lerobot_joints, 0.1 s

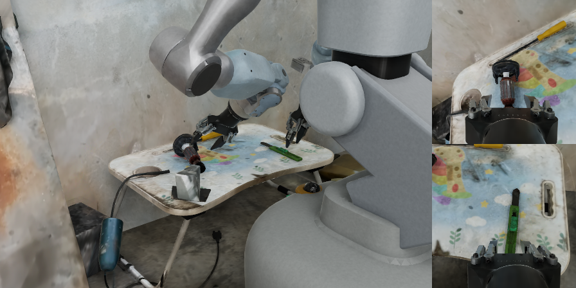R joints -16 43 -71 106 102 -5 58, 336 -158 51, 35 1 -94, 8 -100 2, 44. L joints 34 -64 48 -91 -62 28 -69, 445 88 70, 68 15 -72, -24 -88 -41, 64. Camera -593 865 581, 73 -58 -37, -62 -78 0
{"right_j1.pos": -15.6, "right_j2.pos": 43.0, "right_j3.pos": -70.9, "right_j4.pos": 106.0, "right_j5.pos": 102.2, "right_j6.pos": -4.9, "right_j7.pos": 57.8, "right_grip.pos": 42, "left_j1.pos": 34.3, "left_j2.pos": -64.0, "left_j3.pos": 47.8, "left_j4.pos": -90.9, "left_j5.pos": -61.6, "left_j6.pos": 27.7, "left_j7.pos": -68.8, "left_grip.pos": 62}

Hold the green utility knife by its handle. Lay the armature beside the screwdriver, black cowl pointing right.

{"right_j1.pos": -16.5, "right_j2.pos": 42.5, "right_j3.pos": -70.3, "right_j4.pos": 107.0, "right_j5.pos": 103.0, "right_j6.pos": -2.7, "right_j7.pos": 58.7, "right_grip.pos": 44, "left_j1.pos": 33.0, "left_j2.pos": -63.7, "left_j3.pos": 49.6, "left_j4.pos": -90.9, "left_j5.pos": -63.3, "left_j6.pos": 26.5, "left_j7.pos": -69.6, "left_grip.pos": 61}
